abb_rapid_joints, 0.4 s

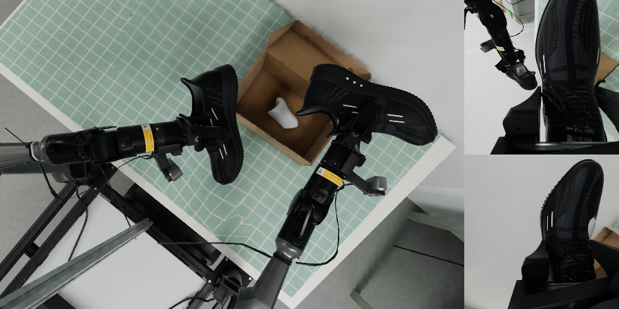R joints 6 96 -81 -1 -17 76, 546 -224 361, 99 13 9, 12 -28 -95, 83. L joints -45 77 -71 17 23 97, 331 15 311, 71 -55 -43, -6 56 -83, 85. Camera 289 -78 861, 5 4 -100, 63 -78 0
T_ROB_R: MoveAbsJ [6.1,95.7,-81.5,-0.6,-17.4,76.0], vmax, fine, tool0;
T_ROB_R: g_MoveTo 82.8;
T_ROB_L: MoveAbsJ [-44.6,77.4,-71.5,16.6,22.7,96.6], vmax, fine, tool0;
T_ROB_L: g_MoveTo 84.8;

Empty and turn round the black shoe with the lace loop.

T_ROB_R: MoveAbsJ [6.9,99.3,-84.9,-1.0,-33.9,80.1], vmax, fine, tool0;
T_ROB_R: g_MoveTo 42.5;
T_ROB_L: MoveAbsJ [-49.9,74.4,-66.5,19.6,32.5,96.5], vmax, fine, tool0;
T_ROB_L: g_MoveTo 44.8;
